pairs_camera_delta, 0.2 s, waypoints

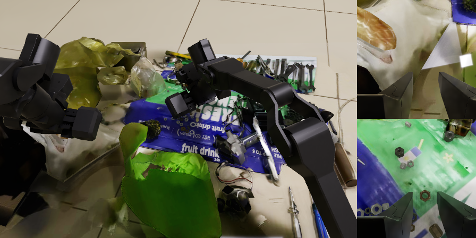R 35 -47 964, -30 23 93, 83 -41 37, 23. L -240 26 717, 10 37 92, 98 13 -16, 24. Camera 699, -2 -68 -73

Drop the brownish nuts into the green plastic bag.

R: position x=-3 y=+1 z=+8 rotation rx=+0.1 ry=-0.2 rz=+0.2 grip=-1 | L: position x=+0 y=+0 z=+0 rotation rx=-0.1 ry=-0.1 rz=+0.0 grip=+1
